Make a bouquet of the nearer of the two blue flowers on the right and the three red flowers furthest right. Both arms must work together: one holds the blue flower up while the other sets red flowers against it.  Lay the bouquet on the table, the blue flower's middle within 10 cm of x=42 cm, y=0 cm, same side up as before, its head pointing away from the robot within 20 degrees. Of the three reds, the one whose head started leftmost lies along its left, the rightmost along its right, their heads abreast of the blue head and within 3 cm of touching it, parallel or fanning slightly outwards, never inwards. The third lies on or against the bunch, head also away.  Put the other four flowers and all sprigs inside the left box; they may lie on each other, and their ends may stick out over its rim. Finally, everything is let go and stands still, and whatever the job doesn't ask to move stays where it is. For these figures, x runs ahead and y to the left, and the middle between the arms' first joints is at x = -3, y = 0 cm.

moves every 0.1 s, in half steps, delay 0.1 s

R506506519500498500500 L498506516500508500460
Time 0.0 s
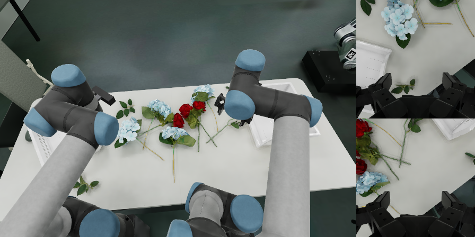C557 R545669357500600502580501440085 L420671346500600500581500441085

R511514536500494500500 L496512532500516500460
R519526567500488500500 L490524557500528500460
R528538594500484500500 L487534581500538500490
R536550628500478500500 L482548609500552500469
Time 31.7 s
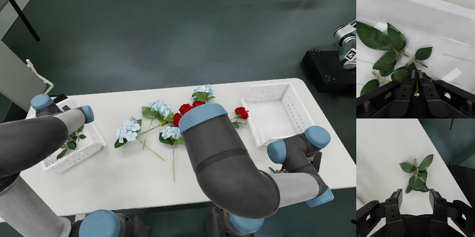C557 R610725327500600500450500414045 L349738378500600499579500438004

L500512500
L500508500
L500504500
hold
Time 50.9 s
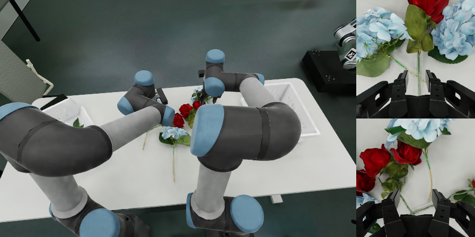C557 R537711413500600500597500523053 L459722395500600500538500408030

R562584516500478500500 L502518500
R535564509500488500500 L502510498
R520544505 L500506498
R512524504
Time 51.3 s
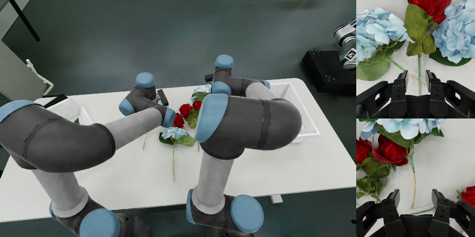C557 R544720415500600500595500532053 L459724395500600500538500407030

R508512501
R506506501
R504504501
R504502501
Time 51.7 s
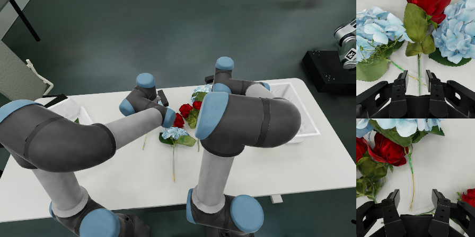C557 R544722415500600500595500533053 L459725395500600500537500407030

hold
hold
hold
hold
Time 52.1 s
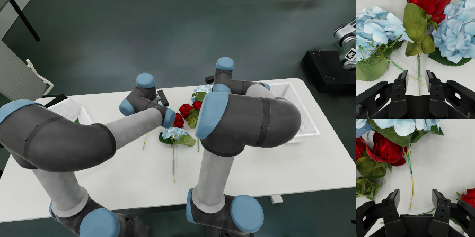C557 R545722415500600500595500533053 L459725395500600499537500407030

hold
R492518497500500500478 L504518497
R487536492500500500478 L507538491
R487564494500500500478 L507566491
R489586494 L505590491
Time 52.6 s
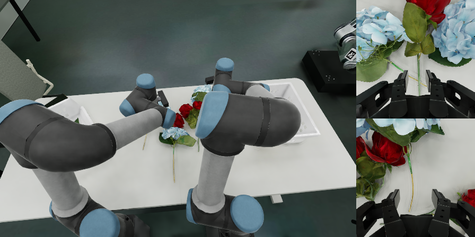C557 R544724415500600500595500532046 L460727394500600500537500407030

R490592497500500500486 L505596493
R494588497 L503594494
R494566497 L501570496
R496544499 L501548496
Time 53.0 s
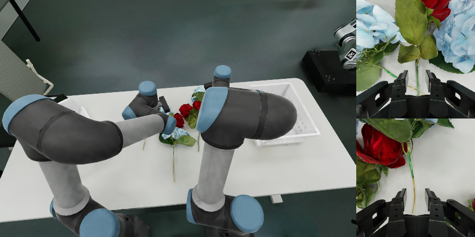C557 R544735414500600500595500532031 L460737394500600500537500407030

R496524499 L500530498
R496512499 L500518498
R496506499 L500512498
R496502499 L500508498
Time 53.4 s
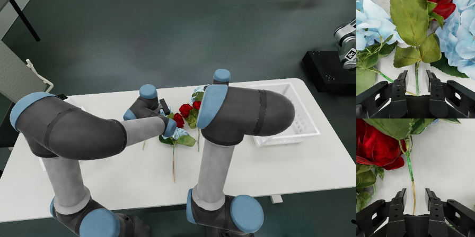C557 R543738414500600500595500532032 L460740394500600500537500407030

R496502499 L500506498
L500504498
hold
hold
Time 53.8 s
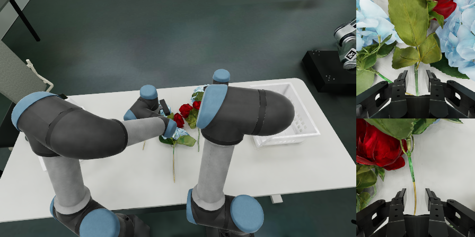C557 R543738414500600500595500532032 L460741393500600500537500407030

hold
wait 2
R500498500500500500468 L500498500500500500470
R500498500500500500468 L500498500500500500470
R500498500500500500468 L500498500500500500470
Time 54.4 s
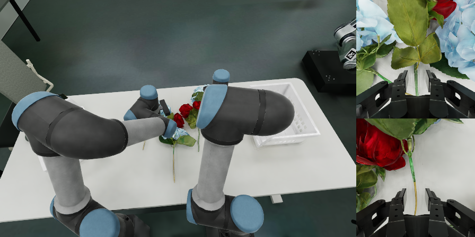C557 R543738414500600500595500532032 L460741393500600500537500407030

hold
R500498500500500500476 L500498502500500500479
R500496500500500500491 L500496502500500500493
R500478500 L498478502500498500494
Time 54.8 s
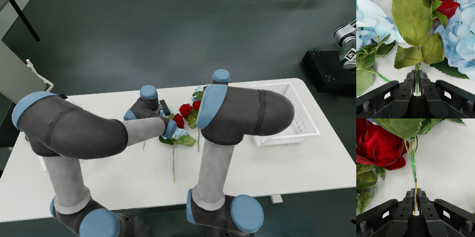C557 R543738414500600500595500532004 L460741393500600499537500407006

R500458502 L498458502500498500494
R496422501 L490422501500494500494
R490390501 L482392500500490500494
R454366494502498498496 L456362494500474502494
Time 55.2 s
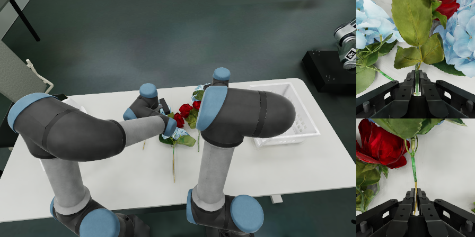C557 R543733414500600499595501532004 L460736393499600499538499408005

R423350488502496498496 L433342489499462506494
R376366478502494498496 L392344480497438508494
R340386471502492500496 L358352473495420509494
R313410465502490500496 L327380467492402511494
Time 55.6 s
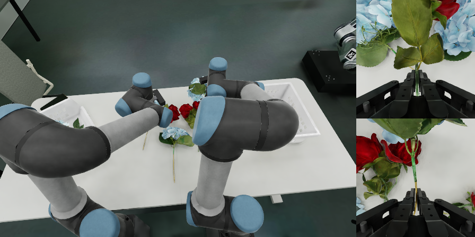C557 R532717412500600500594500534004 L451718391497600497555499416005

R295428461502490500496 L305406462489388511494
R288440458502490500496 L290432458487380510494
R282444457502490500496 L282450457485374510494
R284448458500490500496 L278460455483372508494
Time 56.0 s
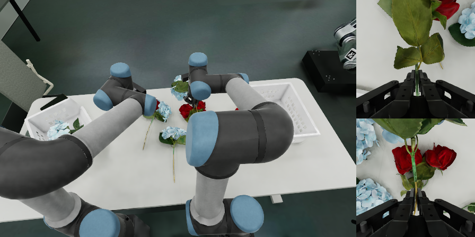C557 R508709407500600500593500538004 L428708387495599490586499450005

R286450458500490500496 L276466455483370506494
R303456462500490500496 L276468455481370504494
R321462464500490500496 L276472455482370500494
R353468471500492500496 L276474455480370497494
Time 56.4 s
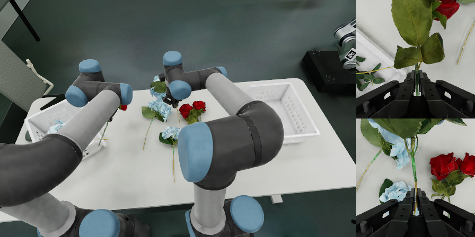C557 R483703402500600500591500542004 L401703382501598482600500501005

R378474476500494500496 L276476455480370495494
R417484485 L280480455483372492494
R449490491 L284486456483374490494
R472496496 L296500457485380488494
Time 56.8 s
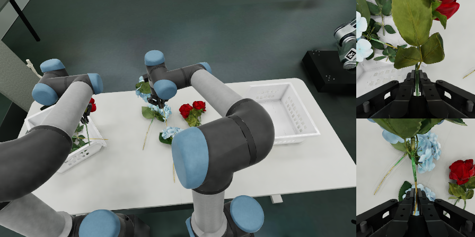C557 R470700399500600500590500544004 L375700377514597478585500552005

R486498500 L305512460487386488494
R492500501 L333534466489402489494
R496500501 L357554471493416491494
R498500502 L398566481495440493494
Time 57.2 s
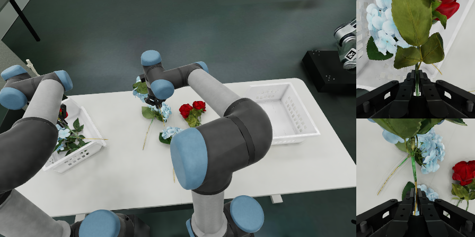C557 R468700399500600500590500544004 L353702372527595483554500584005

L431574487497460496494
L459560493499478496494
L476544497498488498494
L488528496500494498494
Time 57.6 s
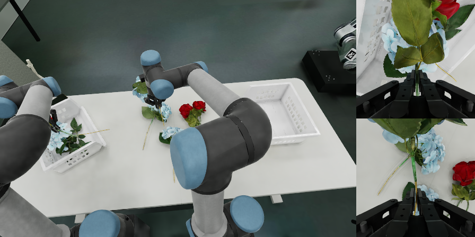C557 R468700399500600500590500544004 L345709371531594486540500592005

L494518497
L496512497
L498508498
L498506498
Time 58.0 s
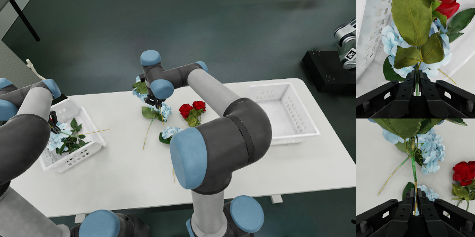C557 R468700399500600500590500544004 L344711371532594487539500592005

L498504500
hold
hold
hold
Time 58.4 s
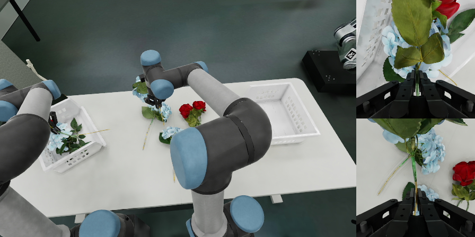C557 R468700399500600500590500544004 L344712371532594487538500592005

hold
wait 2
R482502498 L500498500500500500524
R462502495500498502496 L500498500500500500524
R431504491499496504496 L500498500500500500524
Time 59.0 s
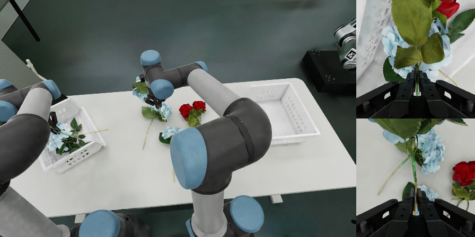C557 R467700399500600500590500544004 L344712371532594487538500592005

R403504487497494504496 L500498500500500500524
R367506483497490506496 L502482498500502502518
R340506477497490508496 L505466495500506502500
R316508474495488507496 L515448480501516504500
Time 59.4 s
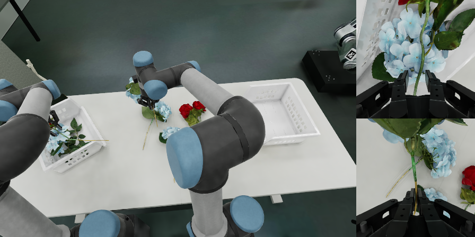C557 R455700398498600499588502547004 L344711371532594487539500592030

R300508470495488509496 L525432467503528508500
R292510469495486509496 L542426443508548513500
R286510468495486509496 L555428422510564515500
R284510468495486509496 L572434398516584520500
